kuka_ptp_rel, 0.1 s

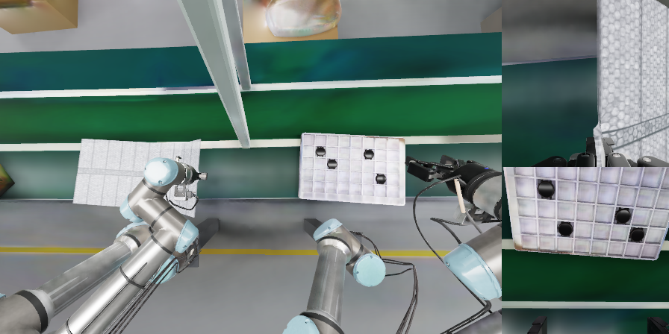R joints 45 -127 110 -94 -70 -41, 375 -442 428, 49 1 -87, -1 100 1, 88. L joints 50 -107 128 -111 -90 -36, 348 266 166, 0 0 -100, 6 100 0, 9. Camera 306 2 985, 9 5 -99, -1 -100 -5

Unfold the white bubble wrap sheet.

L: PTP_REL {A1 -0.43, A2 1.46, A3 1.03, A4 -2.51, A5 0.00, A6 -0.43}
L: GRIP(0.0)
